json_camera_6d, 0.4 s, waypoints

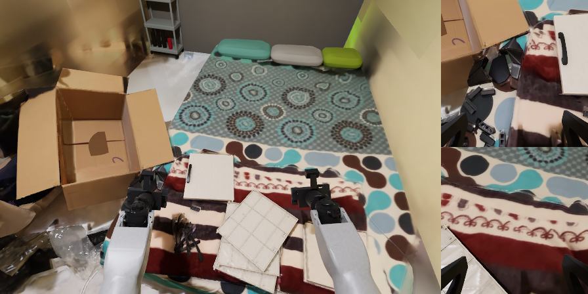R 332 164 853, 6 -17 98, 99 -11 -8, 89. L -267 170 834, -12 -15 98, 99 10 14, 89. Base. Camera 986, 1 -66 -75
{"right": {"position": [0.332, 0.164, 0.853], "rotation": [-0.119, -0.980, -0.162, 0.991, -0.107, -0.079], "gripper": 0.089}, "left": {"position": [-0.267, 0.170, 0.834], "rotation": [0.117, -0.983, -0.139, 0.986, 0.097, 0.138], "gripper": 0.089}, "base": [0.000, 0.000, 0.000]}

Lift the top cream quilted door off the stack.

{"right": {"position": [0.332, 0.198, 0.863], "rotation": [-0.177, -0.975, -0.133, 0.984, -0.171, -0.057], "gripper": 0.054}, "left": {"position": [-0.212, 0.213, 0.830], "rotation": [-0.161, -0.986, -0.039, 0.983, -0.157, -0.095], "gripper": 0.089}, "base": [0.000, 0.000, 0.000]}
